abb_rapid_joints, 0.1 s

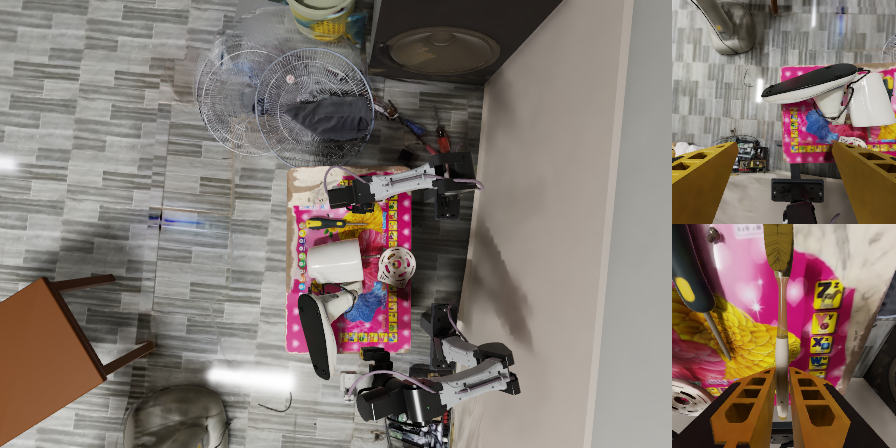R joints 10 98 63 -58 1 12, 275 -188 57, -5 -1 -100, -2 -100 1, 11. L joints 13 77 97 -84 6 11, 274 288 310, 45 1 -90, 1 -100 -1, 94. Camera 357 -47 1529, 0 -4 -100, -100 -4 0
T_ROB_R: MoveAbsJ [10.2,98.2,62.8,-57.8,0.7,12.1], vmax, fine, tool0;
T_ROB_R: g_MoveTo 10.9;
T_ROB_L: MoveAbsJ [13.0,77.2,97.4,-84.1,5.6,11.4], vmax, fine, tool0;
T_ROB_L: g_MoveTo 94.0;

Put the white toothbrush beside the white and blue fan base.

T_ROB_R: MoveAbsJ [14.7,92.9,67.8,-64.8,0.9,3.3], vmax, fine, tool0;
T_ROB_R: g_MoveTo 0.0;
